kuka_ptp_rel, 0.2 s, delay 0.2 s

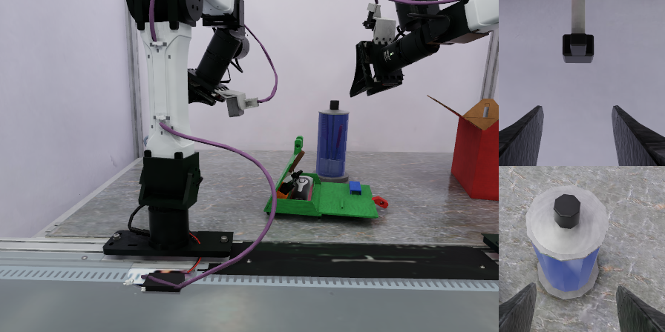R joints 33 79 59 -3 2 1, 362 -73 240, 79 49 -37, 52 -85 0, 51. L joints -13 91 83 -81 -30 89, 298 355 208, 11 49 -86, -98 21 -1, 43. Camera -551 157 300, 96 4 -26, 4 -100 0

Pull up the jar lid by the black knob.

R: PTP_REL {A1 0.39, A2 2.56, A3 4.29, A4 -3.49, A5 1.15, A6 0.94}
R: GRIP(49.8)
L: GRIP(43.8)
